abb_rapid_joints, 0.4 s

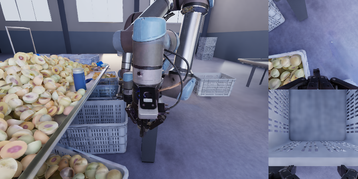R joints -216 -51 130 -169 -91 -132, 152 128 250, 0 -1 -100, 12 -99 0, 88. L joints 150 -105 135 -120 -90 -2, 50 656 520, 1 1 -100, -89 46 -1, 0. Camera 62 991 804, 5 -92 -38, -100 -6 1
T_ROB_R: MoveAbsJ [-216.0,-50.8,130.3,-169.2,-90.5,-132.4], vmax, fine, tool0;
T_ROB_R: g_MoveTo 87.6;
T_ROB_L: MoveAbsJ [150.1,-104.9,135.2,-120.3,-90.1,-1.8], vmax, fine, tool0;
T_ROB_L: g_MoveTo 0.0;

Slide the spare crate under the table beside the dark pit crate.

T_ROB_R: MoveAbsJ [-215.7,-53.4,130.7,-167.1,-90.6,-131.5], vmax, fine, tool0;
